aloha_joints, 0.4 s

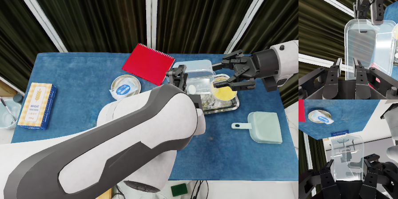R joints -24 9 11 -119 58 86 15, 496 -135 333, -17 92 -35, -97 -10 20, 55. L joints -56 -22 23 -149 134 149 -116, 475 -30 359, 92 -24 -30, -37 -33 -87, 24. Camera 181 35 842, 39 4 -92, 10 -100 0
[-0.982, -0.377, 0.399, -2.597, 2.344, 2.595, -2.025, 0.28, -0.411, 0.159, 0.193, -2.076, 1.018, 1.509, 0.258, 0.65]

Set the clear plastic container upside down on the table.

[-0.897, -0.660, 0.270, -2.778, 2.102, 2.597, -1.788, 0.29, -0.406, 0.151, 0.199, -2.105, 1.015, 1.529, 0.168, 0.17]
